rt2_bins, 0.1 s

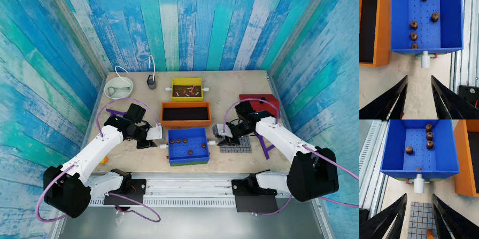R 199 -145 112, -5 63 -77, 100 9 0, 43. L 187 160 125, 7 -45 -89, -100 -8 -4, 44. Camera -108 22 852, 49 3 -87, 1 -100 -2

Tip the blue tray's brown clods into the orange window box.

0 128 128 128 128 128 128 132 127 127 126 128 128 128 131
